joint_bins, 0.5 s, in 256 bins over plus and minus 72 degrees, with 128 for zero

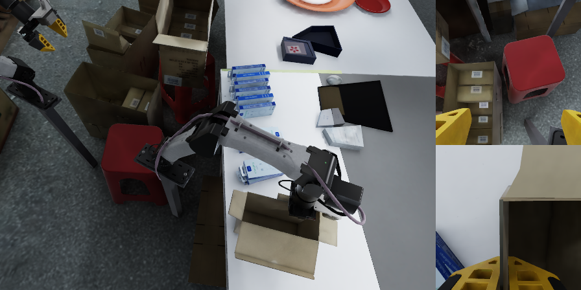R joints -87 124 120 -77 -2 -11, 28 -763 156, 5 -16 -99, -97 -24 -1, 2. L joints -12 52 60 -79 35 59, 138 184 234, 14 -62 -77, -97 -23 0, 69. Camera -275 -604 865, 46 17 -87, 47 -88 7

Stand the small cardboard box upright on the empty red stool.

128 117 134 118 128 128 4 128 128 128 128 128 128 187
